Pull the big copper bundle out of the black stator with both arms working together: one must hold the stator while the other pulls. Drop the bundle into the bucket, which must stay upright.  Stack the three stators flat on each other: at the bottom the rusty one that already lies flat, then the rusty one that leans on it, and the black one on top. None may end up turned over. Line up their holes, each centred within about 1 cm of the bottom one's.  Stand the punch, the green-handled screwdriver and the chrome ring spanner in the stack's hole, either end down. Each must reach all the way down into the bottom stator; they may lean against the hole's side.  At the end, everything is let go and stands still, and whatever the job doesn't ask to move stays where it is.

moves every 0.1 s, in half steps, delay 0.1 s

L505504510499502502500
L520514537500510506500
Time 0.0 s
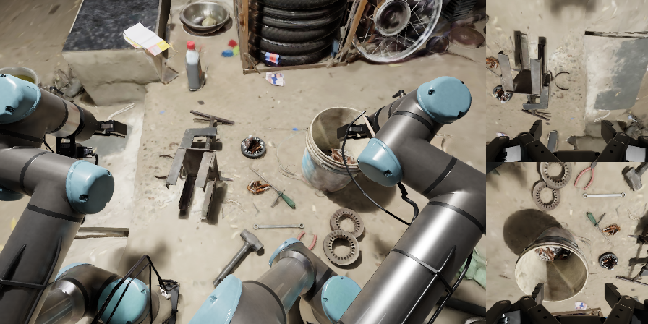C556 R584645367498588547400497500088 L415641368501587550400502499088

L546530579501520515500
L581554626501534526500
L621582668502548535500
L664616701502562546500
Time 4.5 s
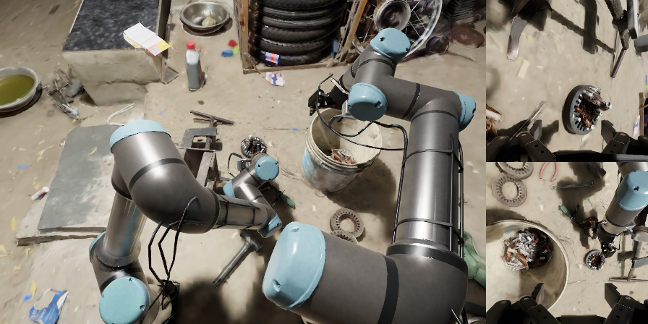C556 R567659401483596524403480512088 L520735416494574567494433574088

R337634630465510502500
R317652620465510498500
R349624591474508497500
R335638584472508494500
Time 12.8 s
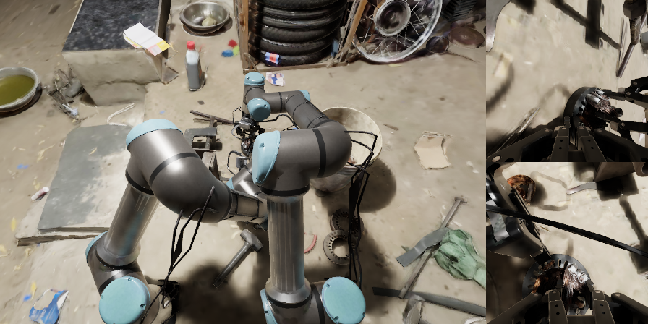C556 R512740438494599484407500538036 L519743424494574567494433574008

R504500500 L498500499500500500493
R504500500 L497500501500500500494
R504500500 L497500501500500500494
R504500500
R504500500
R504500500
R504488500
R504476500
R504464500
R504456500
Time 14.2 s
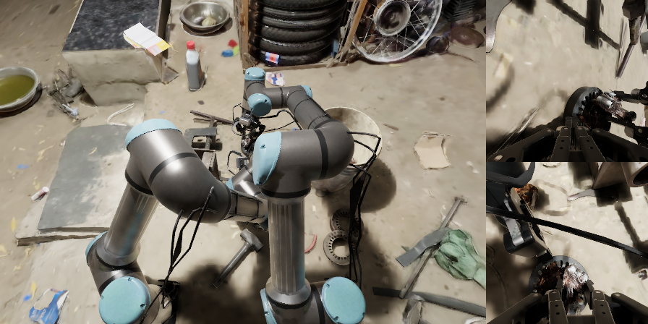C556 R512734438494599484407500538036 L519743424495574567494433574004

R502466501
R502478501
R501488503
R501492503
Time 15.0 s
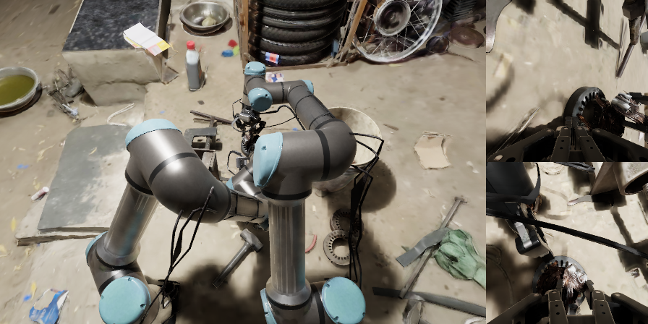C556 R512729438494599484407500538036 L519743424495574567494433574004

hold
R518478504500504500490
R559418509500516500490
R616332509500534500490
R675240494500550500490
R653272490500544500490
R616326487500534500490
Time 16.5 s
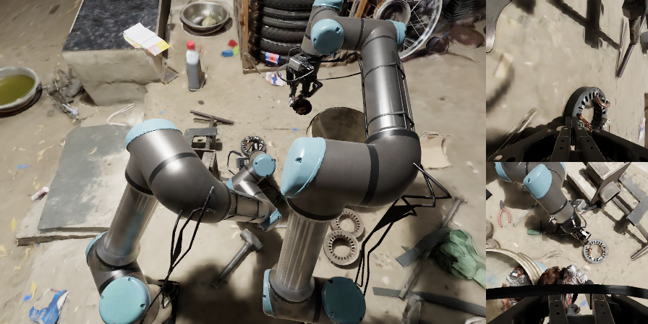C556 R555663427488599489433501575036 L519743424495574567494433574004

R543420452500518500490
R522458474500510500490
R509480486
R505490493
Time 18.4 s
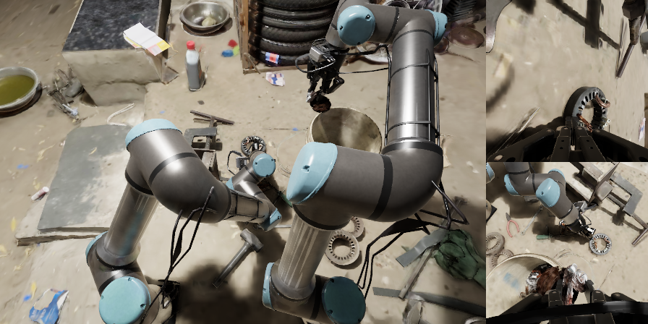C556 R565654420486599490445500584036 L519743424495574567494433574004

R658656460500564500490
R643650448500562500490
R608618450500548500490
R576584462500536500490
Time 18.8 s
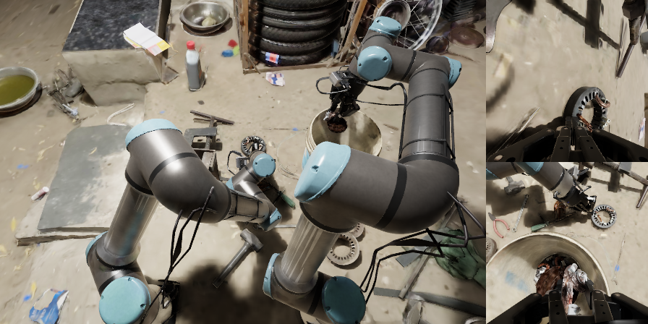C556 R587676416484599495474501597036 L519743424495574567494433574004

R548552473500522500490
R527528484500512500490
R514512492500506500490
R508506496
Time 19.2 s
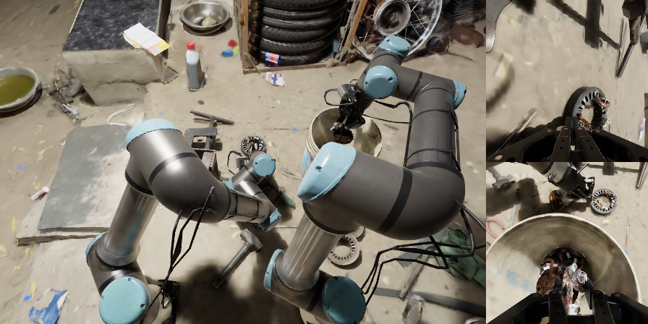C556 R594684412483599497485501599036 L519743424495574567494433574004

R504502500
hold
hold
hold
R503500499500502500520 L498502499499500502526
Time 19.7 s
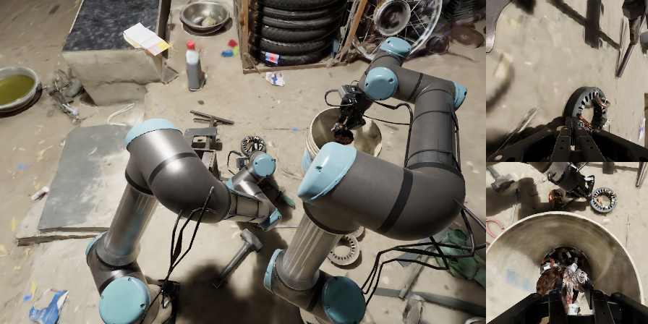C556 R595685412483599497486501599036 L519743424495574567494433574004

R503500499500500500520 L498502499499500502526
R501500498500500500520 L498502499499500502526
R501500498500500500520 L498502499499500502527
R500500500500500500519 L500500500500500500520
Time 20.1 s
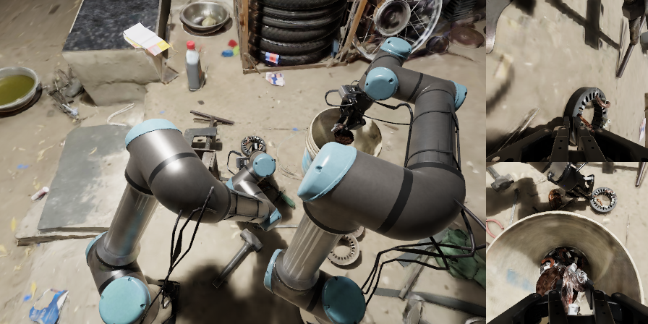C556 R595685412483599497486501599045 L519743424494574567494433574017

hold
L501492498
L501486496
L502482494
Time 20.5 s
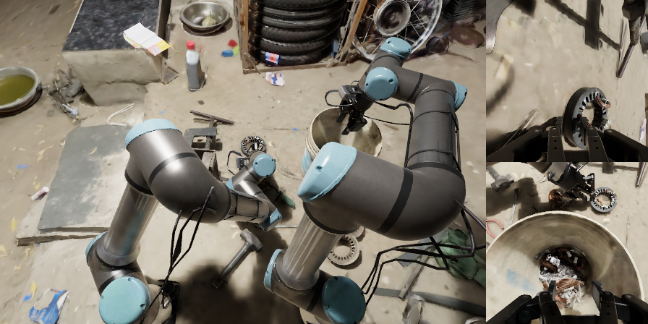C556 R595685412483599497486501599055 L519743424494574567494433574030

L501480492
L501480492
L501480492
L503482492
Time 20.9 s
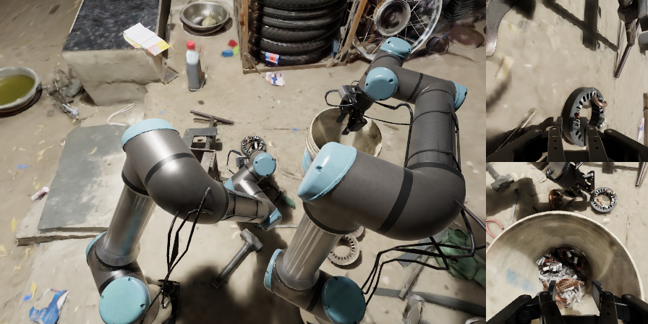C556 R595685412483599497486501599055 L519741424494574567494433574030

L503484492
L503484492
L502486494
L502488494
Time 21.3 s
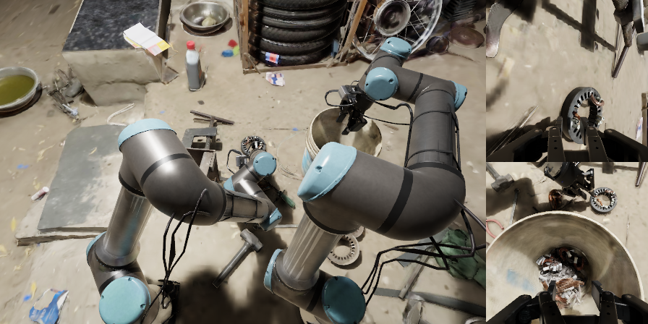C556 R595685412483599497486501599055 L519739423494574567494433574030

L501488496
L501490496
L501490496
L501490496
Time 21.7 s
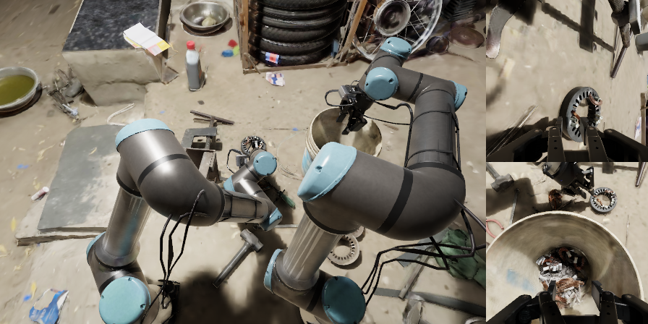C556 R595685412483599497486501599055 L519738422494574567494433574030

L501492496
L501492496
L501492496
L502492494
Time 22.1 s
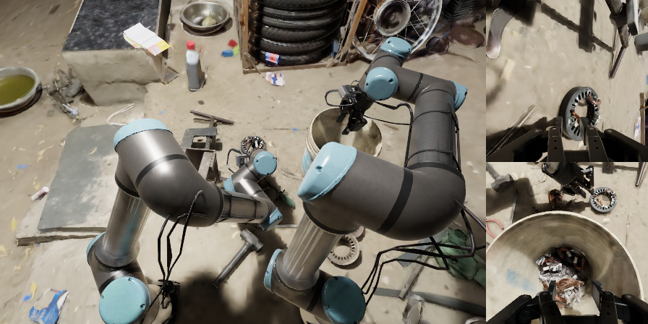C556 R595685412483599497486501599055 L519737422494574567494433574030

L502492494
L502490494
L501492496
L501492496
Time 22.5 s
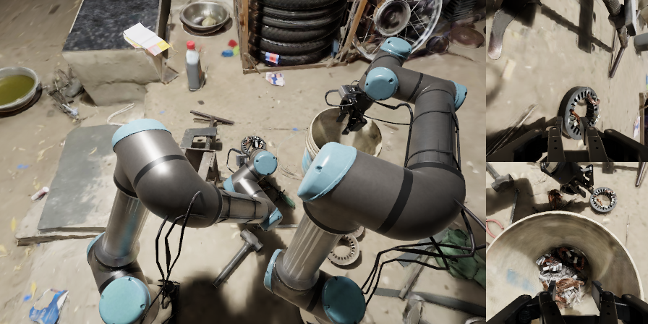C556 R595685412483599497486501599055 L519736421494574567494433574030

L501496498
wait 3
L495490502
L478466509497496497500
L448428519494492493500
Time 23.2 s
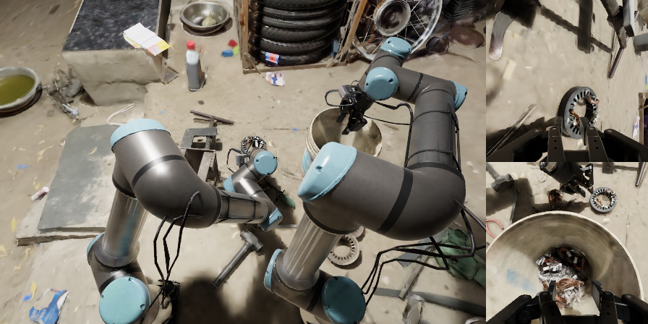C556 R595685412483599497486501599055 L519735421494574567494433574030

L409384528491486490500
L366338534488480487500
L323294529485476482500
L350330519488480485500
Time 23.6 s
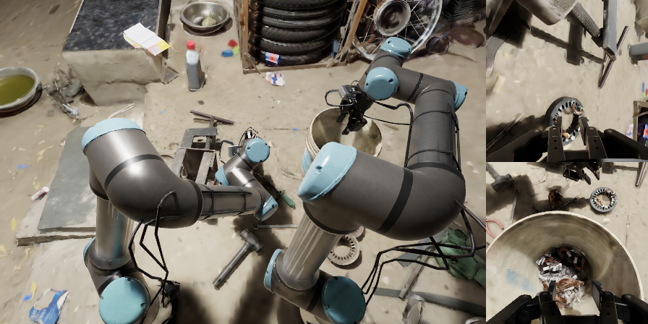C556 R595685412483599497486501599055 L510723424493577564488436576030

L318308501487478483500
L287288477488476481500
L324328475489480483500
L289306448488476481500
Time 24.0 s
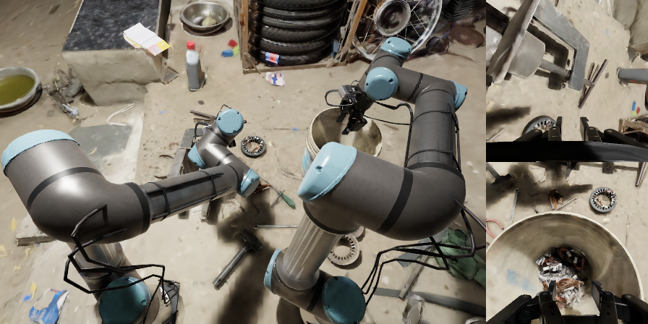C556 R595685412483599497486501599055 L491703426493580559478441577030

L343358453493482485500
L308336421492480482500
L354376433495484485500
L317352396492480482500
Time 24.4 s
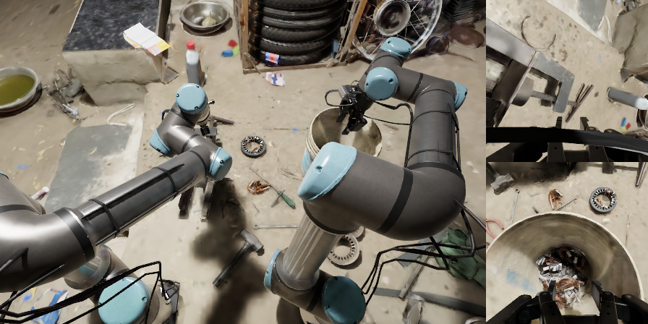C556 R595685412483599497486501599055 L466679419494583555466447577030

L294340358491478478500
L331370376494482483500
L320366342494480481500
L325374320495478479500
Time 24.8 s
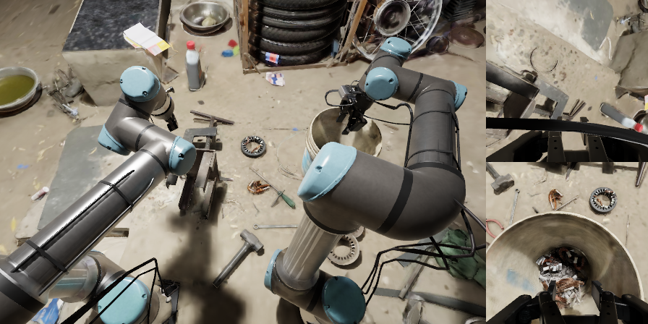C556 R595685412483599497486501599055 L444662406496585552456452576030

L365404352495482483500
L370410339496482482500
L386424341497484484500
L400434348499486485500
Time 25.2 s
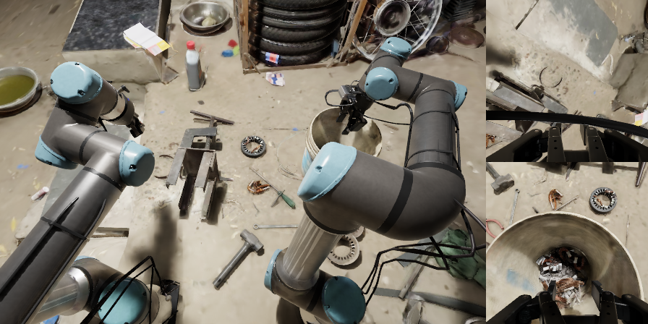C556 R595685412483599497486501599055 L426649386499587550446457573030

L423450374498488489500
L449466413499492491500
L471480447500496496500
L486490474
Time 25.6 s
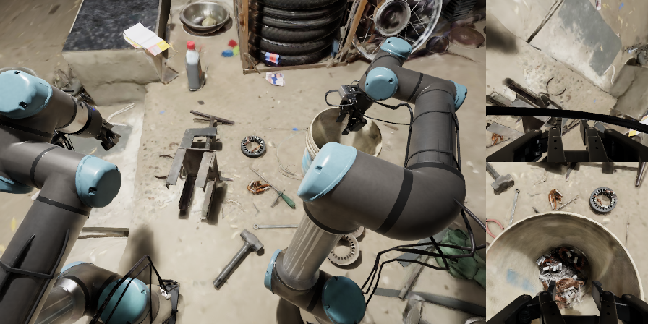C556 R595685412483599497486501599055 L416643372500587549441460570030

L494494487
L498498495
hold
hold
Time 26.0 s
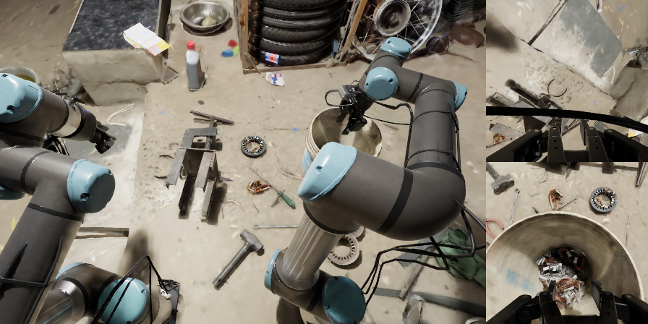C556 R595685412483599497486501599055 L414642368501587549440461570030

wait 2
R504492484501502503500
R514474444504506508500
R523452385508510514500
R526434326512516519500
R516428282519522524500
R495434264523526525500
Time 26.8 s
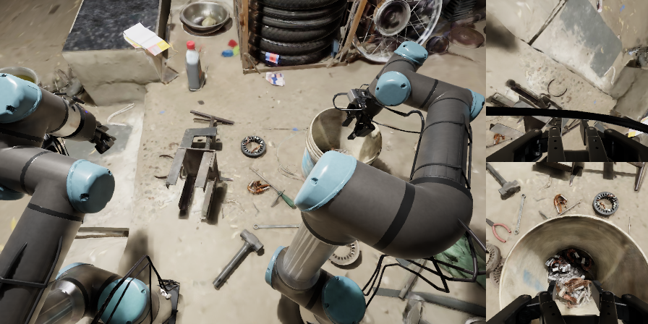C556 R598680400478598500490497599055 L414642368501587549440461570030

R476450271525528524500
R461470305526526522500
R460486353522520517500
R468496407516514510500
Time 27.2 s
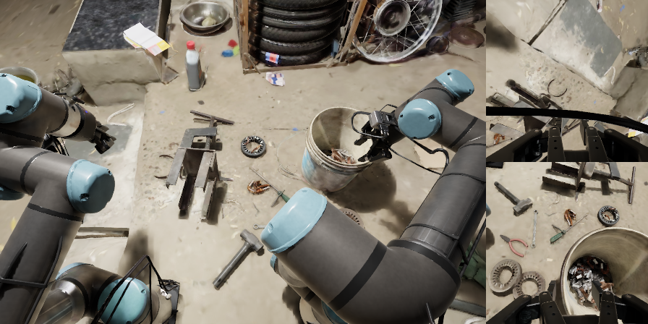C556 R596673373469594512502487599055 L414642368501587549440461570030

R479500447509508505500
R488500474505504504500
R494500487
R498500495
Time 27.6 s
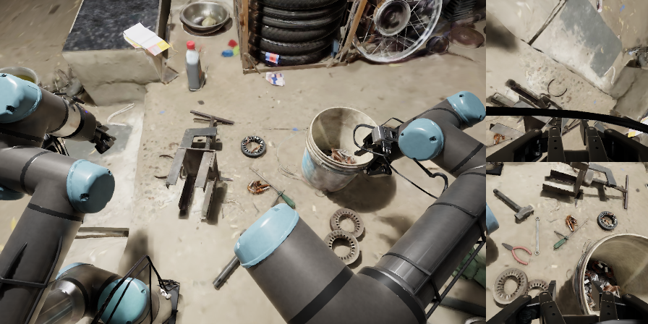C556 R593672364467593518506483598055 L414642368501587549440461570030

hold
hold
R504512489
R519544460503502499500
R536588420504504500500
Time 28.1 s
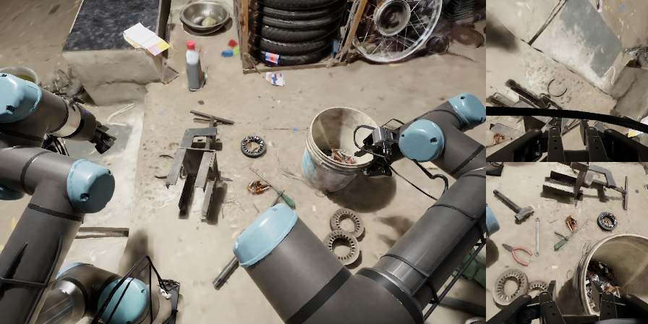C556 R593673364466592519507482598055 L414642368501587549440461570030

R547638379508508501500
R543682349510510502500
R531652375510508502500
R515668373510508502500
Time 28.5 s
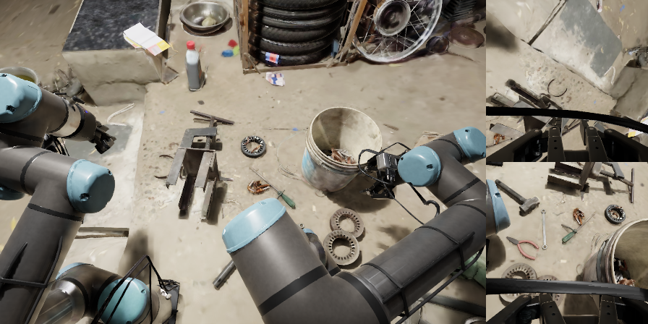C556 R598687351466592522509480598055 L414642368501587549440461570030

R499672382513508500500
R488670393513508500500
R484644415511508500500
R487602444509506499500
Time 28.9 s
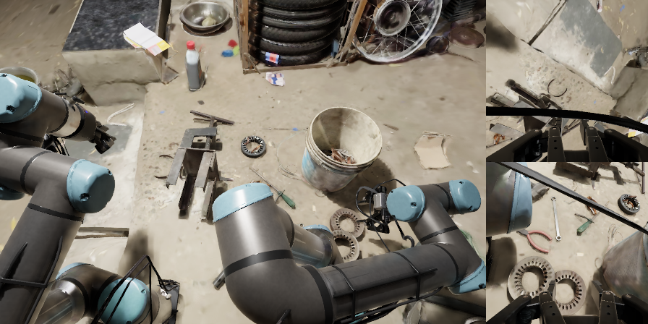C556 R599704338466590527512476596055 L414642368501587549440461570030

R490562469504504500500
R495532483
R496516492
R500506496
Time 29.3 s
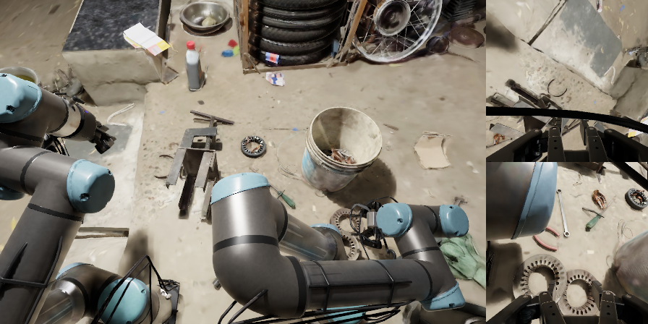C556 R598716331467589531515473595055 L414642368501587549440461570030

hold
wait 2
R501520498
R500564496
R496604494
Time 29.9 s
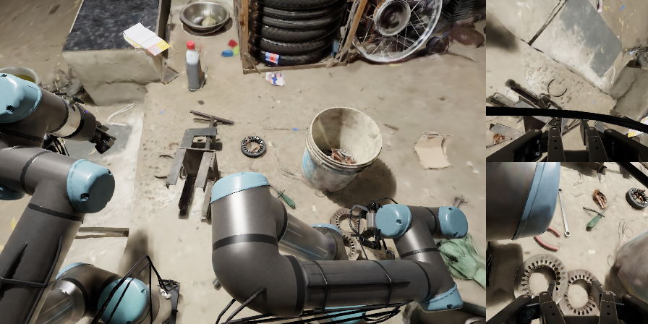C556 R598718331467589531515473595055 L414642368501587549440461570030

R492612493
R491590495
R492560497
R494532498
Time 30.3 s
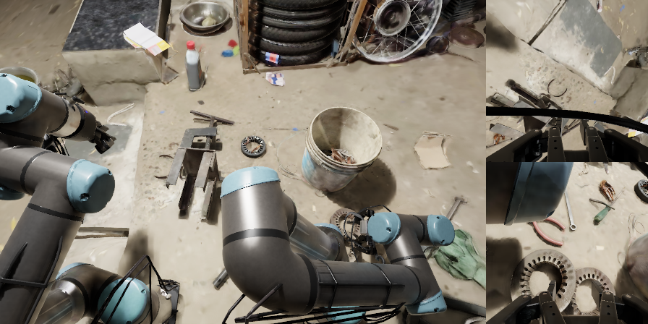C556 R597729330467589531515473595055 L414642368501587549440461570030

R498516499
R498508499
hold
hold
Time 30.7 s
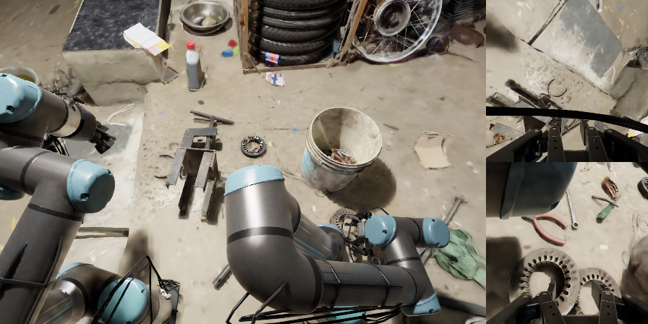C556 R597732330467589531515473595055 L414642368501587549440461570030

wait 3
R499506502
R497510503
R496514505
R493516506
R493516508
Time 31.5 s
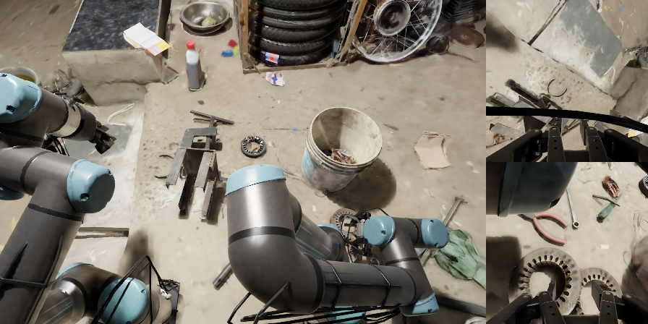C556 R596733330467589531515473595055 L414642368501587549440461570030

R493516508
R493514506
R493514506
R494512504
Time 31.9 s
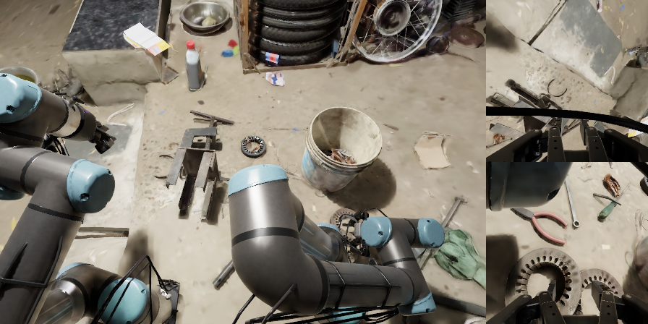C556 R596735331467589531515473595055 L414642368501587549440461570030

R496510505
R496510505
R496508505
R496508505
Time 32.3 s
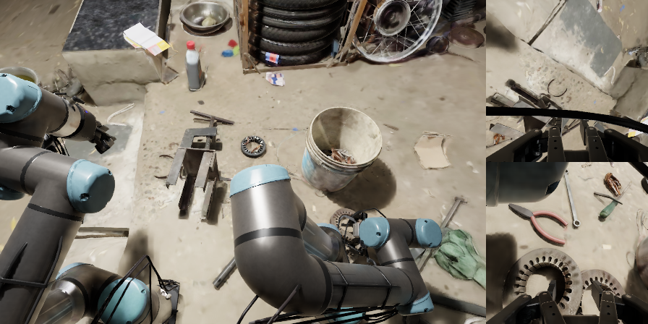C556 R595737331467589531515473595055 L414642368501587549440461570030

R496508505
R497508503
R497508503
R497506503
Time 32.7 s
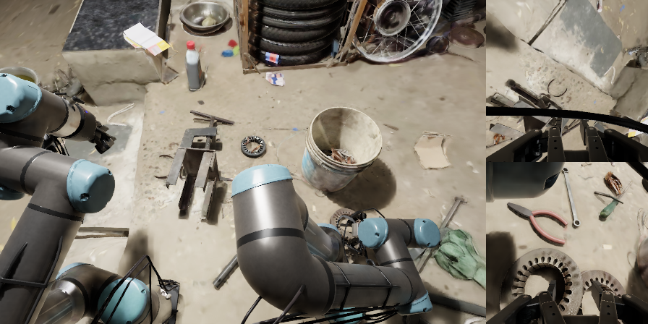C556 R595738332467589531515473595055 L414642368501587549440461570030

R497506503
R496506505
R496506505
R496506505
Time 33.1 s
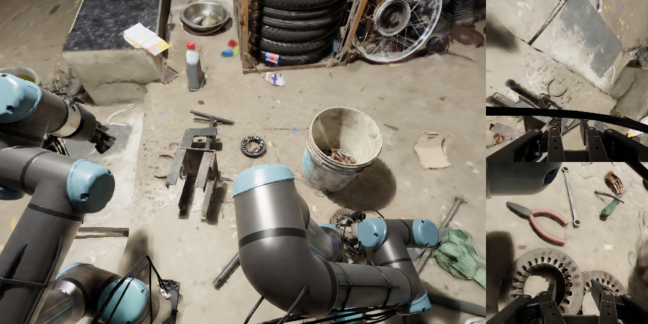C556 R595739332467589531515473595055 L414642368501587549440461570030

R497506503
R497504503
hold
hold
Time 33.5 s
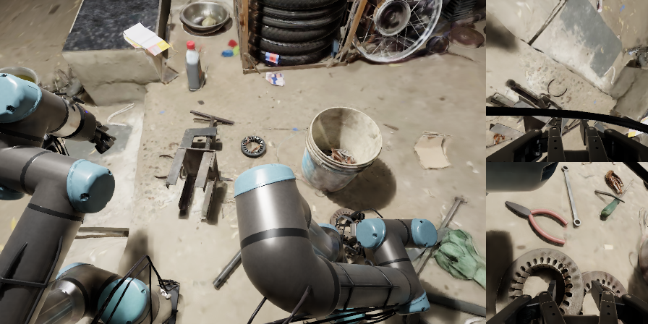C556 R594739332467589531515473595055 L414642368501587549440461570030

R499500502502500501460
R499498502502500501460
R500498500502500501460
hold
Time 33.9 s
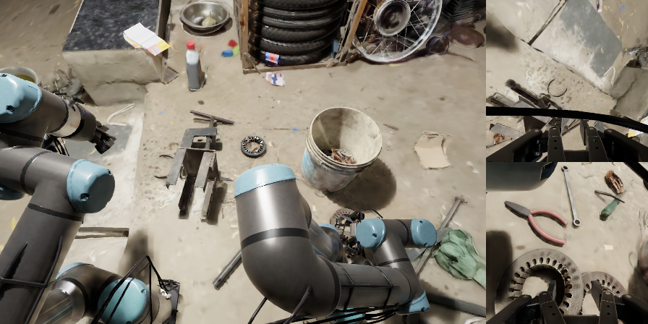C556 R594739333467589531515473595055 L414642368501587549440461570030

R500498500500500500460
R499496497500500500471
R499490497490500505470
R500482496479500509470
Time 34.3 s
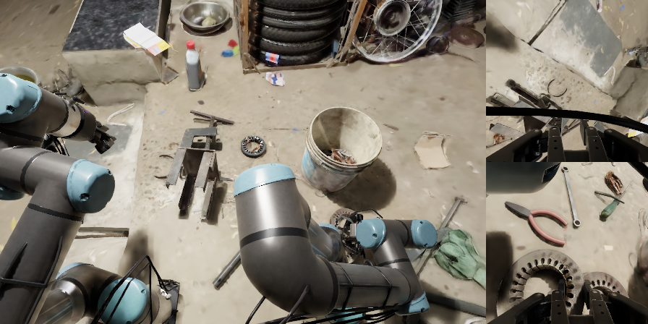C556 R594739332467589531515472595029 L414642368501587549440461570030

R500474496469500514490
R501468496464500517490
R501466498461500520490
R501466498459500519490
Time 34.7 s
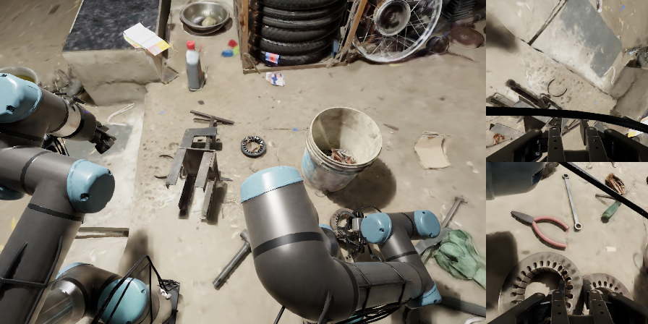C556 R593737332462590521516484597029 L414642368501587549440461570030

R501472498469500514490
R502480501478500509490
R502488501487500506490
R502492501493500502490
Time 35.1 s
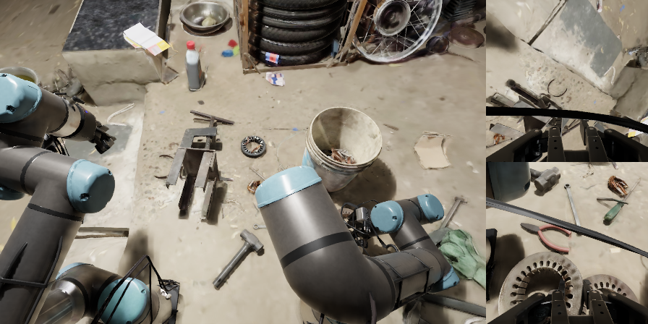C556 R593734331456589509517498599029 L414642368501587549440461570030

R502496501
R502496501
hold
hold
